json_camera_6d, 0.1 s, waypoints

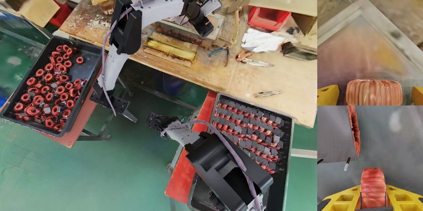R 256 378 570, 2 27 96, -80 58 -15, 19. L 232 -408 647, 62 -9 78, 43 87 -23, 76. Camera 654, -1 -26 -96
{"right": {"position": [0.256, 0.378, 0.570], "rotation": [0.600, 0.766, -0.232, -0.800, 0.582, -0.146], "gripper": 0.019}, "left": {"position": [0.232, -0.408, 0.647], "rotation": [0.659, -0.478, -0.580, 0.428, 0.873, -0.234], "gripper": 0.076}}

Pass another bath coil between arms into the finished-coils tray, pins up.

{"right": {"position": [0.249, 0.371, 0.579], "rotation": [0.601, 0.777, -0.190, -0.799, 0.582, -0.148], "gripper": 0.000}, "left": {"position": [0.236, -0.412, 0.639], "rotation": [0.643, -0.485, -0.592, 0.434, 0.868, -0.239], "gripper": 0.076}}
